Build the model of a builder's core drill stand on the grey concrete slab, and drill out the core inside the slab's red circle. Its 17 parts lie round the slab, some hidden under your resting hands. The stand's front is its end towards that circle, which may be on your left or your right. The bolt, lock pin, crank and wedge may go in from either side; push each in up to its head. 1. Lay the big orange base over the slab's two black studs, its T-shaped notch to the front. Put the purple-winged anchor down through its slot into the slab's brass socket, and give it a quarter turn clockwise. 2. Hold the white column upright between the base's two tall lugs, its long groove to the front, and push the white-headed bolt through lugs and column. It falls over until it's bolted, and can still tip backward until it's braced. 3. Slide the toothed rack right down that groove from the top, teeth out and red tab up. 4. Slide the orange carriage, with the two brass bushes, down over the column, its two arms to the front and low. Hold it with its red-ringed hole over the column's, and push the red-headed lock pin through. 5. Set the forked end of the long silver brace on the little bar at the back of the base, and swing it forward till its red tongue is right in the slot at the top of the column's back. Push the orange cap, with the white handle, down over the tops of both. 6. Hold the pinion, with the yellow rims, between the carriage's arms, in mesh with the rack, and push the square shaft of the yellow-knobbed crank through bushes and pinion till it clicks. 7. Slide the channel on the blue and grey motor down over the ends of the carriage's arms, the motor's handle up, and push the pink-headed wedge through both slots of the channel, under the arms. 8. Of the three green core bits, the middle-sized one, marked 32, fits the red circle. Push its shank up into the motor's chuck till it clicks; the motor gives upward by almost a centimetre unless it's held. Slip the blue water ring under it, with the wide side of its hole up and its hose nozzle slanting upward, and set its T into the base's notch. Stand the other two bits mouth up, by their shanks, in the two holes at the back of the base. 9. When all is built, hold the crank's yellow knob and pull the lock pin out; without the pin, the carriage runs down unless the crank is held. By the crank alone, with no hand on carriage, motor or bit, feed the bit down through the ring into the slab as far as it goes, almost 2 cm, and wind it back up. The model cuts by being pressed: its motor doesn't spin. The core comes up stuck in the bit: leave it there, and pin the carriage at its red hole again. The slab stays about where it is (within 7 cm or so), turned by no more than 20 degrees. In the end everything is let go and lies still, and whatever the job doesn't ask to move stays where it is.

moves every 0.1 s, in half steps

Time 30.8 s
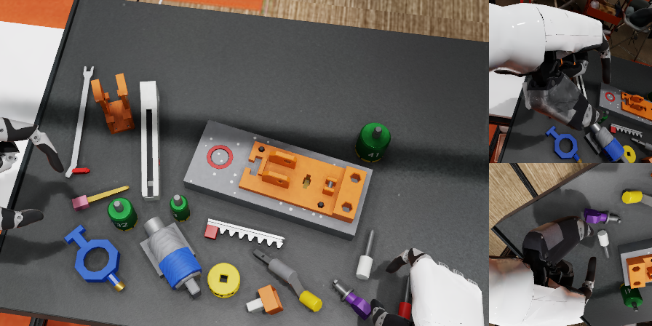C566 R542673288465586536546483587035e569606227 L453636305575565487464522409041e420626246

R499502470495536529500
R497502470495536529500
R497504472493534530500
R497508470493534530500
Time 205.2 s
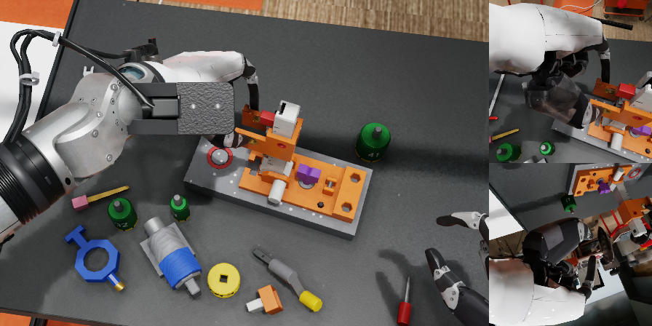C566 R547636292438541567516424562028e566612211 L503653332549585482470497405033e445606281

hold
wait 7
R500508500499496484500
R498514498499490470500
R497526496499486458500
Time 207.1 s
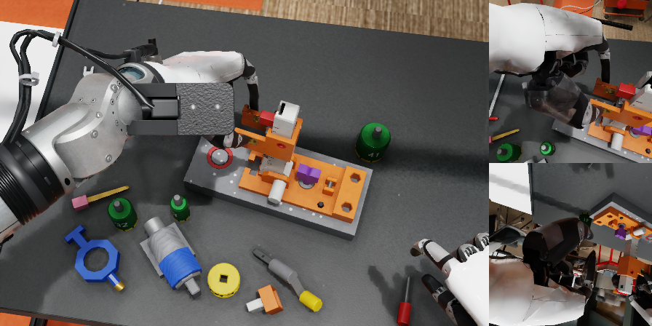C566 R546649289460576551456435562029e569606215 L503653332549585482470497405033e445606281

R500542490497480456500
R504542489497480456500
R504542489499480456500
R504542489499480456500
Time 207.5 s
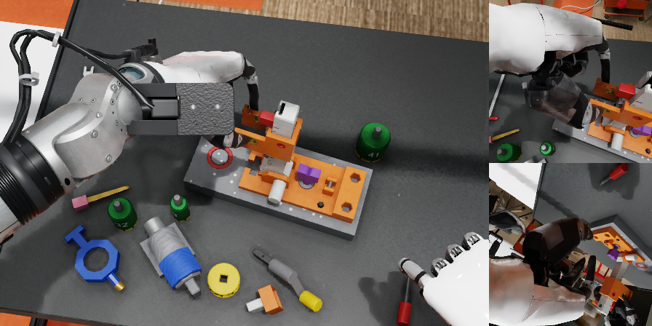C566 R546656286474585546434450556029e569605216 L503653332549585482470497405033e445605281

R505540491499480456500
R507540491499480456500
R507542491499478456500
R507542491501478457500
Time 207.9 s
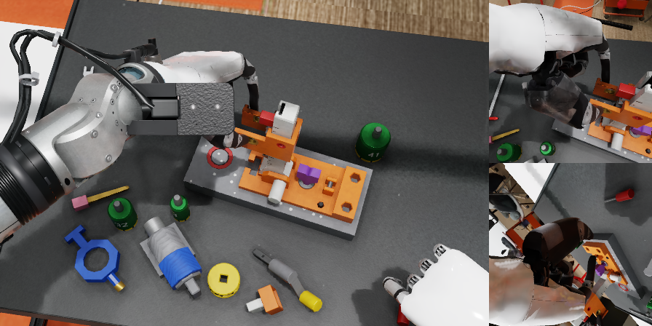C566 R546663285490590543417469547029e569604217 L503653332549585482470497405033e445605281

R509542490501478457500
R509542490501478455500
R507542491501478455500
R507544491501478457500
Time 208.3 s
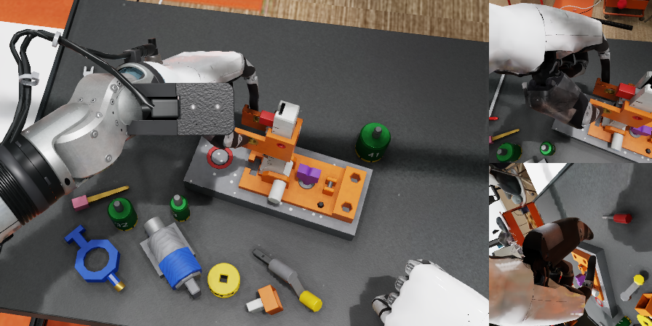C566 R547670283507590543407491535029e570605218 L503653332549585482470497405033e445605281

R509548490503478457500
R509546494502482463500
R508542497501486471500
R508534499500488478500
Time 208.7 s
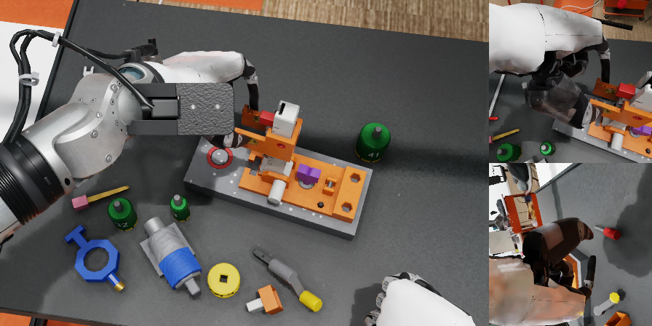C566 R548677282520587545404509525029e569608219 L503653332549585482470497405033e445605281

R508528499501490482500
R508524501502494488500
R505522505501498494500
R505520507e501502516
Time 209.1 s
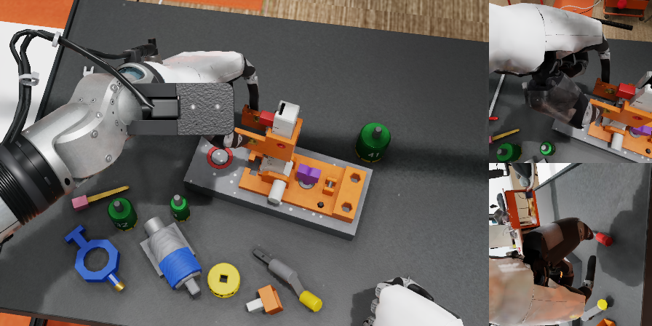C566 R549681282523586546404514523029e568610220 L503653332549585482470497405033e445605281

R505518505e501498518
R504520499
R500516498
R500508500
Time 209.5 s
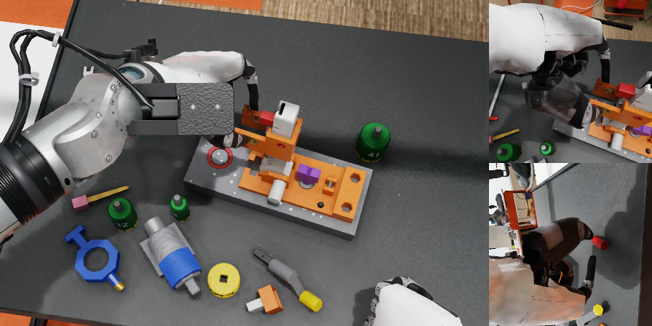C566 R549683282524586545404515523029e569610222 L503653332549585482470497405033e445605281

hold
hold
hold
R501508506
R503516508
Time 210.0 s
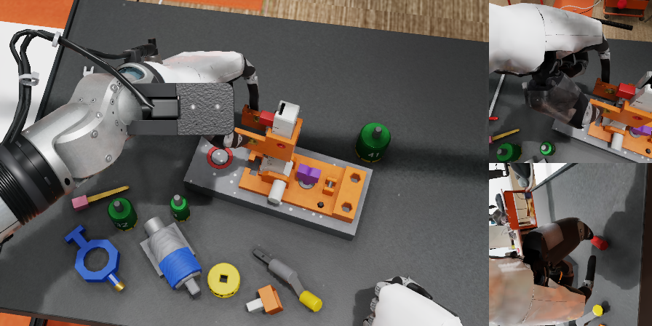C566 R549684283523586546404514523029e568611222 L503653332549585482470497405033e445605281

R505520507
R507520505
R505516503
R503512504e501496516
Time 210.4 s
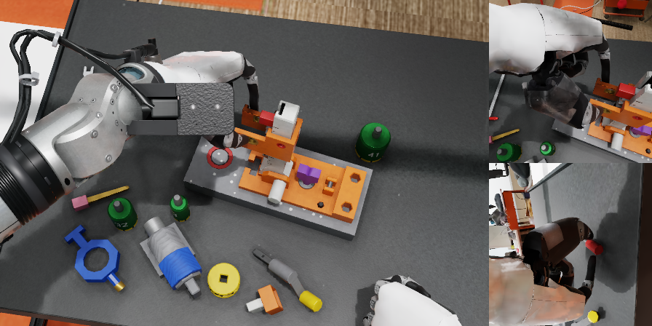C566 R550687284524586546404515522029e568613223 L503653332549585482470497405033e445605281

R502506502e502490514
R499506496
R499510494498502500486
R504510501500502498486
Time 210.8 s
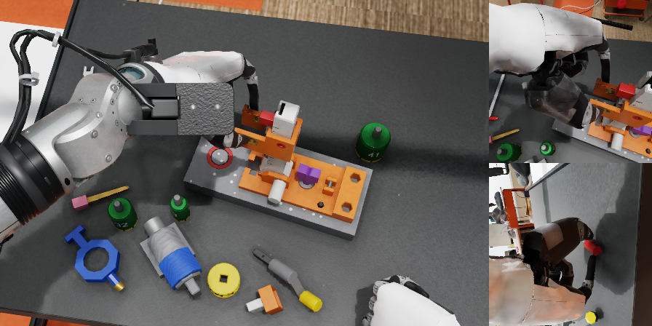C566 R550688284524586546404515522024e568613225 L503653332549585482470497405033e445605281

R504508501500500498476
R502504502500500498482
R502500502500500500492
R500500500500500500492
R500500500500500500492
R500482500
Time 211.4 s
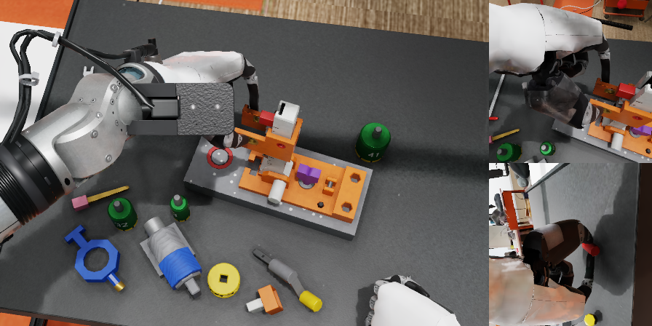C566 R550688284524585546404515522013e568613225 L503653332549585482470497405033e445605281

R500466500
R498452500
R494448503e512452500
R494464503e507466503
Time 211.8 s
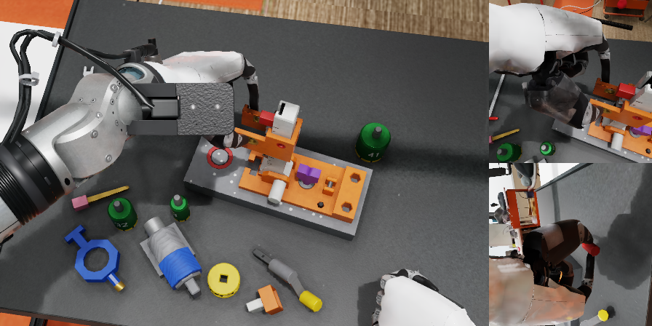C566 R551681285525585547404517522013e569607225 L503653332549585482470497405033e445605281

R493486497
R493502497
R498500498
hold
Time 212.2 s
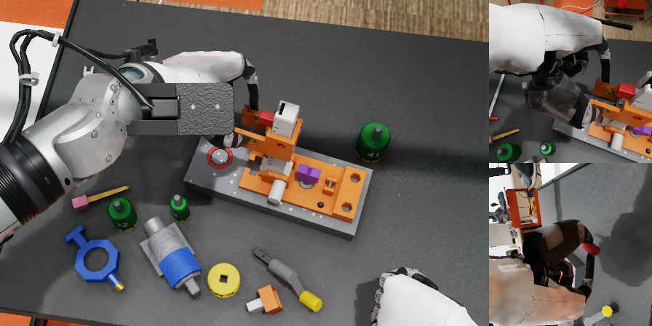C566 R550680284524585546404515522013e570605225 L503653332549585482470497405033e445605281

hold
hold
hold
hold
R478486512503496504492
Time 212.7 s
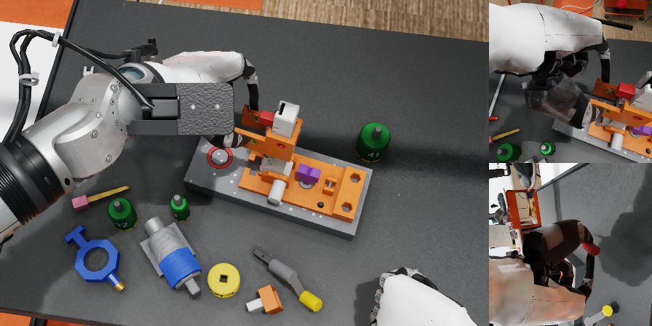C566 R550680284524586546404515522013e570605225 L503653332549585482470497405033e445605281

R454474526508492509492
R435462535510490513492
R452472528508494509492
R447472523506492511492
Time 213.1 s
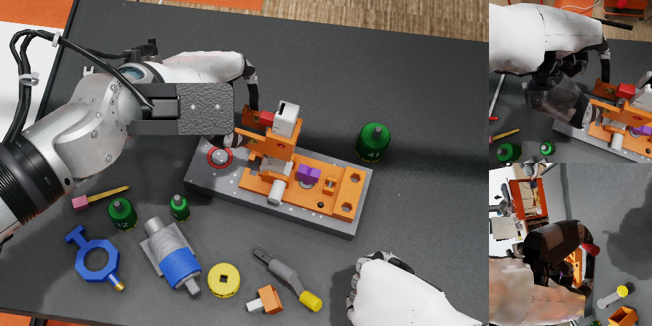C566 R542675289517585550402509519013e570606227 L503653332549585482470497405033e445605281

R439472522504492513492
R423464527507490517492
R443472522506492513492
R442472520506492511492
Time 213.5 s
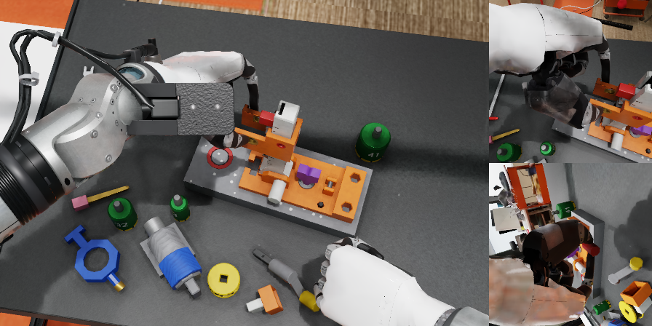C566 R532671292509584553401501514013e569608229 L503653332549585482470497405033e445605281

R435470523506492513492
R419462528507490517492
R440472520506494513492
R442470520506494511492
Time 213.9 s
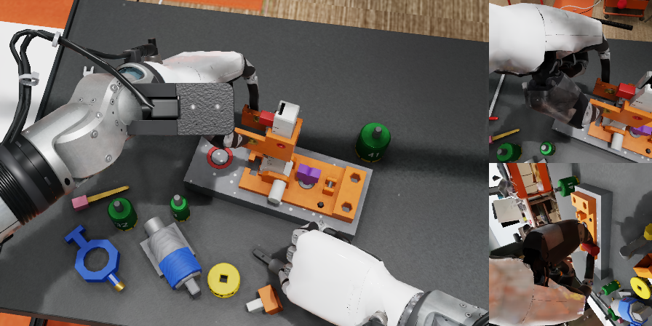C566 R521667295501583555401494511013e568611233 L503653332549585482470497405033e445605281

R435466521506492513492e490510528
R419460526507490517492
R439474514504492512492
R439474512504494512492
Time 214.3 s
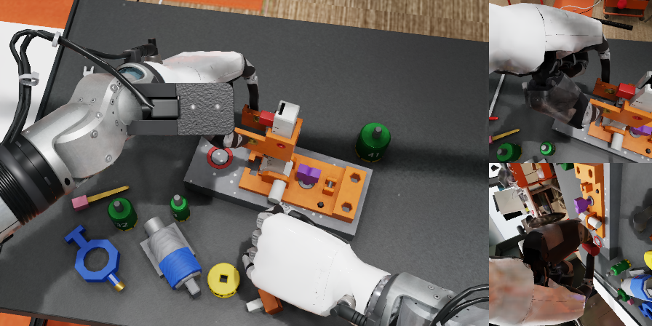C566 R511662299493581558401486507013e566613237 L503653332549585482470497405033e445605281

R434468517506492513492
R418460522507490517492
R440470516506492511492
R444472515504494510492
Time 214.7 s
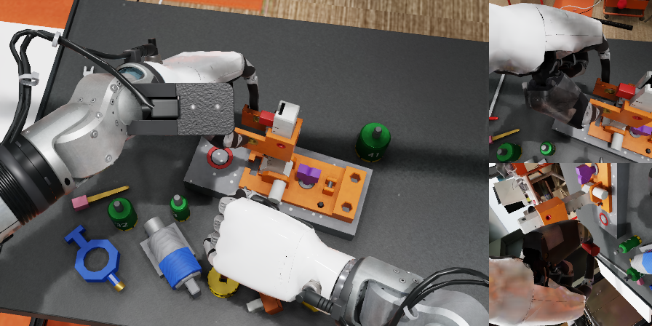C566 R500658302485579560402479503013e563616242 L503653332549585482470497405033e445605281

R438468516506494511492
R430464518506492513492
R442468516506494511492
R452472514506496509492
